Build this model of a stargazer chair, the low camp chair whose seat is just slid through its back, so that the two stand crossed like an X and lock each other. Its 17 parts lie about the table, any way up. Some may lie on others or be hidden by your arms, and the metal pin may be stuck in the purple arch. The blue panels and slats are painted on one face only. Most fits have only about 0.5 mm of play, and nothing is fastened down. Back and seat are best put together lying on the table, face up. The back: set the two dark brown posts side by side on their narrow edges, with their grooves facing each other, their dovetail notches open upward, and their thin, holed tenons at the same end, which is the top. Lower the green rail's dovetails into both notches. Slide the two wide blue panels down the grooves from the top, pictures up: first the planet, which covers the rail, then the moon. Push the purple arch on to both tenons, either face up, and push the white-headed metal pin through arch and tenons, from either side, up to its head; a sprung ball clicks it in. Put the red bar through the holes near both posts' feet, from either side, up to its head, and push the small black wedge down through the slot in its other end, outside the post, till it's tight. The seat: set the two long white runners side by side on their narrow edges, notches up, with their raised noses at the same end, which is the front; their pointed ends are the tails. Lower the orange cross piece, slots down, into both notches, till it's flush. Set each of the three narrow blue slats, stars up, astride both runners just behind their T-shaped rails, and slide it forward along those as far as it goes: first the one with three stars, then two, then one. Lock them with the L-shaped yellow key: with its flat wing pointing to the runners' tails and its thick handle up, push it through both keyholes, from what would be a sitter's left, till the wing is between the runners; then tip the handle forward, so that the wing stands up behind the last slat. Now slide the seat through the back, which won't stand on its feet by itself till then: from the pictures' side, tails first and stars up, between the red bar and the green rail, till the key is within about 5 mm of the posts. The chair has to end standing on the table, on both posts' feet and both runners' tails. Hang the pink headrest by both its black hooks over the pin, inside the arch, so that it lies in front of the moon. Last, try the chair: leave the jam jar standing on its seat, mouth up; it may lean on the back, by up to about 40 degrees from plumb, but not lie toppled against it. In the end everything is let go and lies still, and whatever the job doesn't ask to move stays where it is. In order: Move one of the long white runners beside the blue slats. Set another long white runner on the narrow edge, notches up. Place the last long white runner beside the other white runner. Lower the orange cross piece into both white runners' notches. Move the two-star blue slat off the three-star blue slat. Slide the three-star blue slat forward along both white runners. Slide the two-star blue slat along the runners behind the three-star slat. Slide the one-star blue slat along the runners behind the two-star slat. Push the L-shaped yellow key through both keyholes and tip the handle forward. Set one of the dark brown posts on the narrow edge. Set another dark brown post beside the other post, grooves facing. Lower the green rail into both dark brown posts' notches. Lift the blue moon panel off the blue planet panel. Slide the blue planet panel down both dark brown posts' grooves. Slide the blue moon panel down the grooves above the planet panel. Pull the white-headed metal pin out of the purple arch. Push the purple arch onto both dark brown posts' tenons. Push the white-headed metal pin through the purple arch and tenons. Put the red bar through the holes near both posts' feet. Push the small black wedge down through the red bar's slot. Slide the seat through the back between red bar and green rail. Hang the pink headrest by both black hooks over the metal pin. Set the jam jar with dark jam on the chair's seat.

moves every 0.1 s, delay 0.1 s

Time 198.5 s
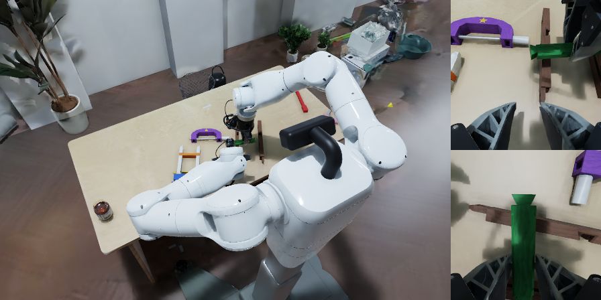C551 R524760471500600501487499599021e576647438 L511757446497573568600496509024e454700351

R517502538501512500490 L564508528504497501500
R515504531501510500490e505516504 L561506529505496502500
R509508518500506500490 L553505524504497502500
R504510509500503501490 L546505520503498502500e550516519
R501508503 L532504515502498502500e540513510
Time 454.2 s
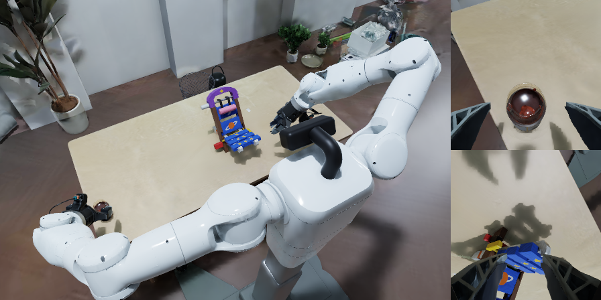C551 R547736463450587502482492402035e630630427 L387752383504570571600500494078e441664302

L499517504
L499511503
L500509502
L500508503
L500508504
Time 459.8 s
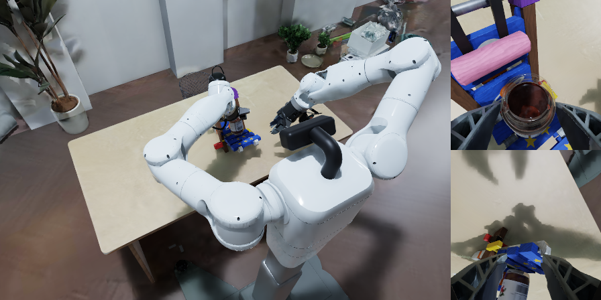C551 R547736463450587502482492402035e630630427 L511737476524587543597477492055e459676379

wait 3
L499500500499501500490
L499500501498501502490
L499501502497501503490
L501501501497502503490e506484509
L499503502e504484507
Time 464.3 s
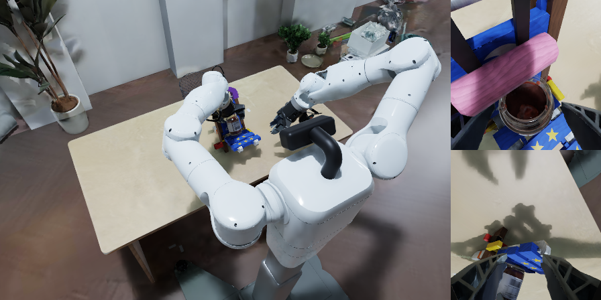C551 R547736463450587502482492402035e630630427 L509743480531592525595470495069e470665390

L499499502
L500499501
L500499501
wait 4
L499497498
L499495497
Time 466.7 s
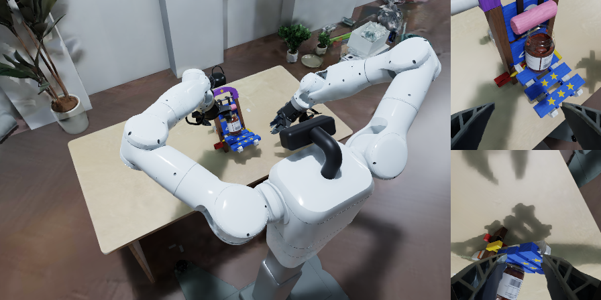C551 R547736463450587502482492402035e630630427 L495724457531591526595469495069e450645369

L495499494
L497499494
L495500494
L495500493
L496500493e501489495
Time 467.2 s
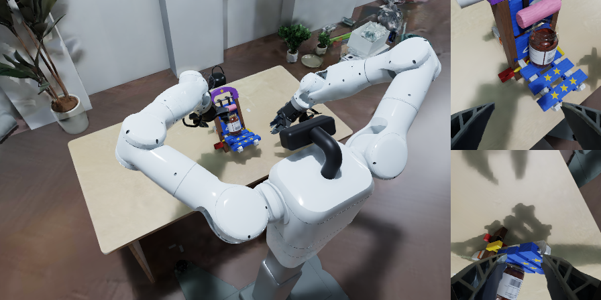C551 R547736463450587502482492402035e630630427 L492724455531592526595470495069e450641367

L497500496e502489498
L497500498
hold
hold
hold
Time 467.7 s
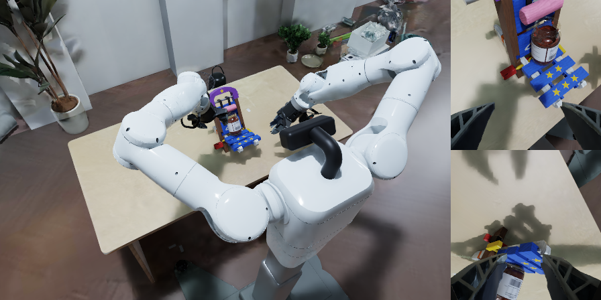C551 R547736463450587502482492402035e630630427 L491724454530592526595470495069e450639365

hold
hold
hold
hold
hold
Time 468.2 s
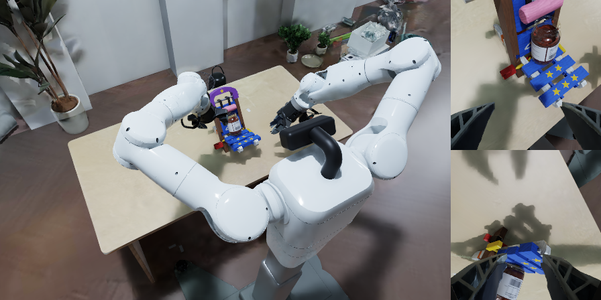C551 R547736463450587502482492402035e630630427 L492724453530592526595470495069e450639365

hold
hold
hold
hold
hold
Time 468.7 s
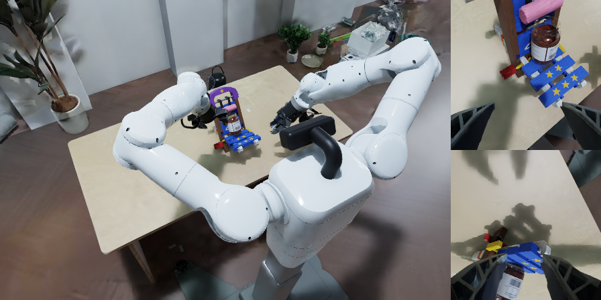C551 R547736463450587502482492402035e630630427 L492724453531592526595470495069e450639365

done
